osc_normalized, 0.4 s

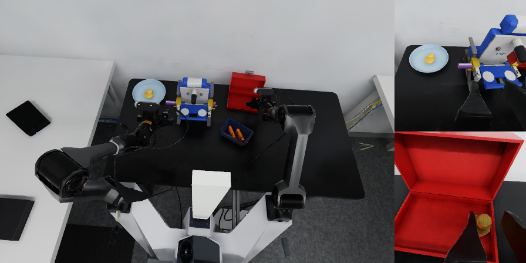R 542 -286 64, 83 2 -56, 2 -100 1, 37. L 323 168 237, 83 -20 -53, -15 -98 12, 42. Camera -150 14 988, 46 1 -89, 5 -100 2

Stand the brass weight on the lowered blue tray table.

[0.034, 0.005, -0.036, -0.005, 0.008, 0.008, 0.86, 0.000, 0.000, 0.000, 0.002, -0.001, -0.003, 0.14]
